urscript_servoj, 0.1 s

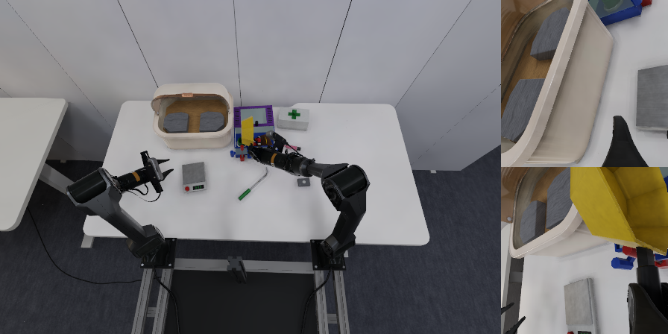R joints 30 103 -47 -42 -22 90, 364 -31 152, 54 64 -54, 2 -65 -76, 15. L joints 37 101 -30 94 -60 17, 311 306 137, 64 -59 -49, -74 -31 -60, 35. Camera -175 -42 1079, 45 2 -89, 1 -100 -2
servoj([0.5212, 1.7942, -0.8230, -0.7356, -0.3804, 1.5773]) # right
rq_move(217) # right
servoj([0.6542, 1.7632, -0.5195, 1.6364, -1.0449, 0.3052]) # left
rq_move(165) # left

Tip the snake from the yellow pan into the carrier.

servoj([0.5175, 1.7881, -0.8170, -0.7476, -0.4083, 1.5918]) # right
rq_move(255) # right
rq_move(162) # left
